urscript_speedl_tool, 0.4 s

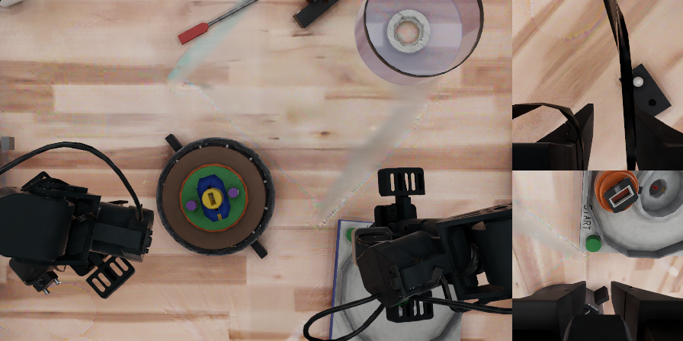R 158 726 -93, -32 94 -10, 4 -9 -100, 21. L -243 785 -102, -14 95 -28, -69 11 72, 21. Camera 856, 0 100 0, 100 0 0

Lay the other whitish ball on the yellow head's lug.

speedl(in_tool([0.000, 0.000, 0.000, 0.00, 0.00, 0.00]), a=5) # right
rq_move(191) # right
speedl(in_tool([0.026, 0.051, 0.058, -0.31, -0.04, 0.37]), a=5) # left
rq_move(184) # left
